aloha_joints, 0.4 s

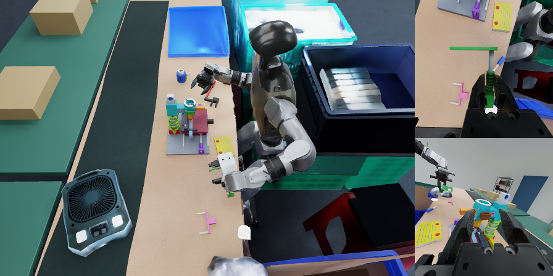R joints -8 -19 -18 -9 25 -6 74, 258 -105 185, 43 89 16, 84 -46 28, 42. L joints 56 95 47 4 -40 -9 -78, 170 281 128, 6 -50 -87, -98 -22 5, 13. Camera 260 737 948, -3 -61 -79, -100 5 0
[0.983, 1.662, 0.818, 0.062, -0.703, -0.149, -1.364, 0.15, -0.135, -0.336, -0.313, -0.159, 0.443, -0.101, 1.284, 0.51]

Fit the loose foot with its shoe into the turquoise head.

[0.960, 1.664, 0.833, 0.047, -0.848, -0.079, -1.386, 0.00, -0.157, -0.335, -0.310, -0.171, 0.522, -0.178, 1.270, 0.56]
